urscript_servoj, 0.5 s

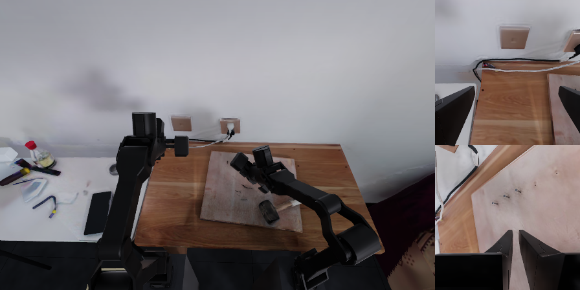R joints 24 88 48 -6 -5 56, 360 -51 88, 59 36 -72, -29 -74 -61, 7. L joints 1 69 73 -45 1 0, 348 235 276, 75 0 -66, 0 -100 0, 86. Camera -118 47 838, 63 1 -77, 2 -100 0
servoj([0.4267, 1.5434, 0.8324, -0.0993, -0.0887, 0.9834]) # right
rq_move(235) # right
servoj([0.0223, 1.2110, 1.2754, -0.7814, 0.0143, 0.0082]) # left
rq_move(0) # left

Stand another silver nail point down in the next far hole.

servoj([0.4352, 1.6259, 1.0354, -0.5208, -0.1999, 1.8086]) # right
rq_move(233) # right
